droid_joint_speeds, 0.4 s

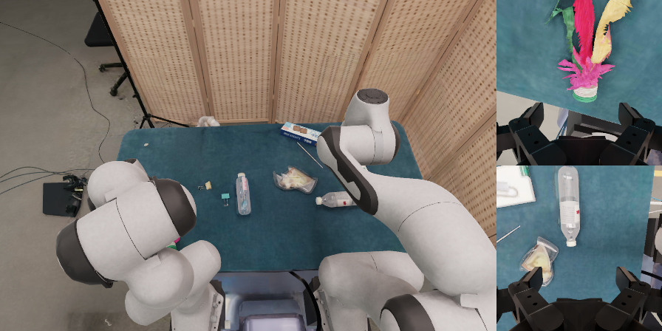R joints 1 -40 0 -153 -1 112 45, 332 -247 316, 0 -2 -100, -100 -2 0, 85. L joints 36 -12 -7 -165 2 131 -39, 211 380 98, -36 -14 -92, 37 -93 -1, 85. Camera -162 48 1128, 54 1 -84, -2 -100 -2

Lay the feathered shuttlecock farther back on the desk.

[0.00, 0.00, 0.00, 0.00, 0.00, 0.00, 0.00, 0.00, 0.02, 0.31, -0.03, -0.11, 0.19, 0.41, -0.06, 0.00]
